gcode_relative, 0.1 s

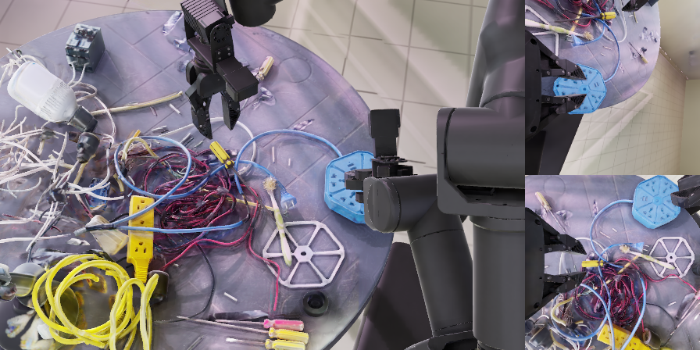R 482 -21 99, -8 7 -99, 60 80 1, 40. L 189 -25 87, 29 -60 -75, -90 -43 0, 33. Camera 66 798 1192, 22 -55 -80, -93 -37 0

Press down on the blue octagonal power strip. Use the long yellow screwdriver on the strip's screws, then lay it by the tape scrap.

T1 G91 G1 X-0.3 Y0.6 Z-9.5 A0.3 B-0.1 C1.4 S39.1
T2 G91 G1 X-0.4 Y0.3 Z-8.3 A-0.1 B-0.1 C0.0 S31.9
